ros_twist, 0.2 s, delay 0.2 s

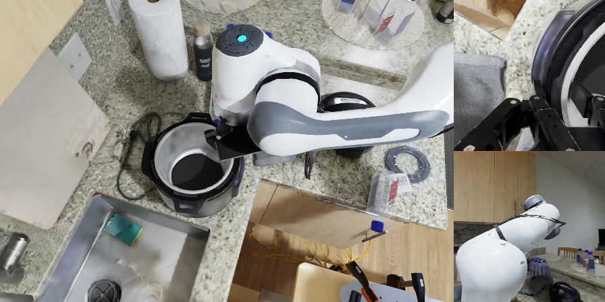R 552 -335 365, -3 1 -100, 87 50 -3, 36. Camera 485 -5 1014, 11 -44 -89, -96 -27 1

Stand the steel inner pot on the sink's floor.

twist: {linear: {x: 0.000, y: 0.000, z: 0.000}, angular: {x: 0.00, y: 0.00, z: 0.00}}
gripper: {position: 0.037}
